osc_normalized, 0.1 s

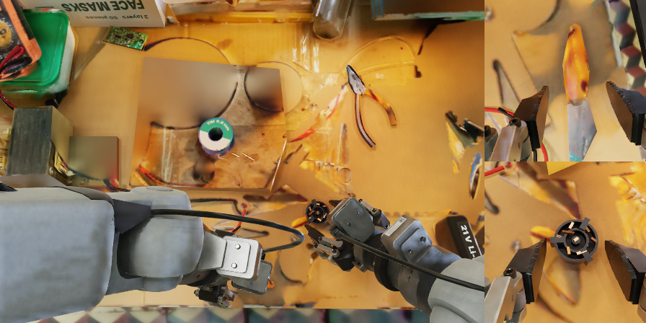R 474 -79 14, 46 45 -77, 71 -71 1, 52. L 386 47 16, -3 -17 -98, -98 21 0, 49. Camera 320 -16 845, 28 6 -96, 1 -100 -6

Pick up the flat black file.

[-0.004, 0.000, 0.016, 0.000, 0.000, 0.000, -0.05, -0.003, 0.003, 0.048, 0.000, 0.000, 0.000, 0.00]
